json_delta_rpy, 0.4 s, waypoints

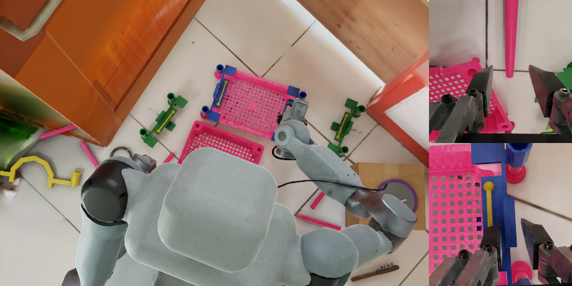R 433 -109 63, 40 1 -92, 4 -100 1, 22. L 120 233 76, 25 -7 -97, 29 96 0, 37. Camera 1 -3 1792, 15 6 -99, 37 -93 0

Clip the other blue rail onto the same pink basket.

{"right": {"position": {"x": 2.1, "y": 1.0, "z": 1.1}, "rotation": {"roll": 0.9, "pitch": -0.2, "yaw": -0.1}}, "left": {"position": {"x": 2.6, "y": -0.3, "z": -11.1}, "rotation": {"roll": 0.1, "pitch": -0.3, "yaw": -0.3}}}
